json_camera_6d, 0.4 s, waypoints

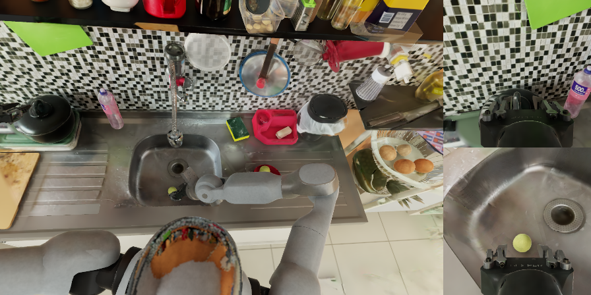R -207 190 1102, -55 16 82, 65 -53 54, 58. L -680 -145 858, 5 -47 88, 99 16 3, 40. Camera 1113, 11 -49 -87
{"right": {"position": [-0.207, 0.190, 1.102], "rotation": [-0.522, -0.832, -0.190, 0.650, -0.531, 0.544], "gripper": 0.058}, "left": {"position": [-0.680, -0.145, 0.858], "rotation": [0.156, -0.867, -0.473, 0.987, 0.161, 0.031], "gripper": 0.040}}

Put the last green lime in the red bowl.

{"right": {"position": [-0.222, 0.197, 1.127], "rotation": [-0.521, -0.834, -0.183, 0.652, -0.527, 0.545], "gripper": 0.059}, "left": {"position": [-0.680, -0.145, 0.858], "rotation": [0.156, -0.867, -0.473, 0.987, 0.160, 0.031], "gripper": 0.040}}
